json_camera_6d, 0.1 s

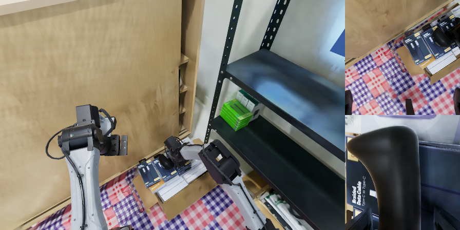R 22 258 1070, -8 34 94, 64 74 -22, 60. L -224 120 668, 0 26 96, 100 -4 1, 98. Camera 1264, -2 -66 -75
{"right": {"position": [0.022, 0.258, 1.070], "rotation": [0.768, -0.577, 0.277, 0.635, 0.741, -0.218], "gripper": 0.060}, "left": {"position": [-0.224, 0.120, 0.668], "rotation": [-0.042, -0.963, 0.265, 0.999, -0.042, 0.007], "gripper": 0.098}}

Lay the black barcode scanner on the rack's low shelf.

{"right": {"position": [0.022, 0.255, 1.074], "rotation": [0.769, -0.573, 0.282, 0.633, 0.744, -0.215], "gripper": 0.018}, "left": {"position": [-0.224, 0.120, 0.668], "rotation": [-0.042, -0.963, 0.265, 0.999, -0.042, 0.007], "gripper": 0.098}}
